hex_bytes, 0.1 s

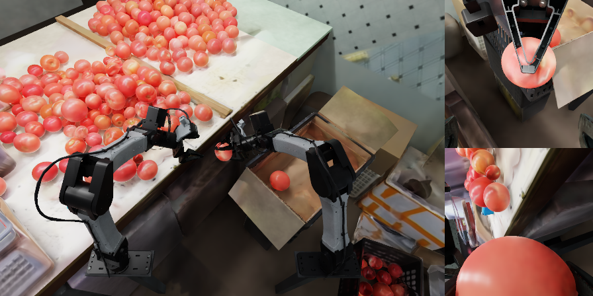R 17 816 541, -91 41 -7, 41 91 0, 65. L -74 772 539, 85 51 16, 20 -3 -98, 91. Camera 923, 2 82 57, 100 -2 0

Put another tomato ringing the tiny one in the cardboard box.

7D08467907657EF7CF5B97C27C87978817C4746107
